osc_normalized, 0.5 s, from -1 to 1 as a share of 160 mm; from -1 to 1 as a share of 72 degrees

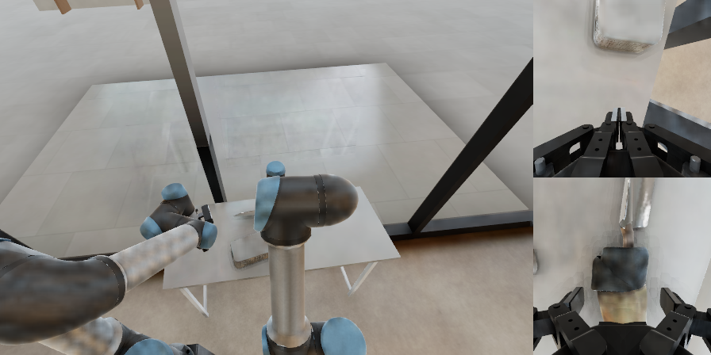R 585 -147 33, 0 0 -100, 98 19 0, 85. L 382 165 118, -25 -16 -95, -92 -28 29, 1. Camera -82 -67 1021, 66 -4 -75, -10 -99 -3

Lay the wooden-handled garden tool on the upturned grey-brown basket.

[-0.002, -0.001, -0.004, 0.000, 0.000, 0.000, -0.04, 0.001, 0.047, 0.049, 0.000, 0.000, 0.000, 1.00]
